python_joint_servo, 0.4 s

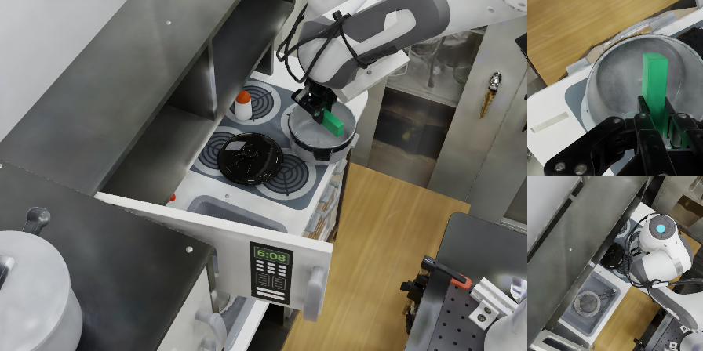R joints -19 6 -6 -134 0 140 -1, 464 -218 153, 0 0 -100, 44 90 0, 15. Camera 225 531 1034, 25 -53 -81, -90 -43 0
arm.servo_j([-0.330, 0.099, -0.110, -2.342, 0.005, 2.438, -0.016])
arm.gripper.move(0.015)

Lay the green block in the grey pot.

arm.servo_j([-0.332, 0.208, -0.107, -2.353, 0.025, 2.563, -0.039])
arm.gripper.move(0.000)
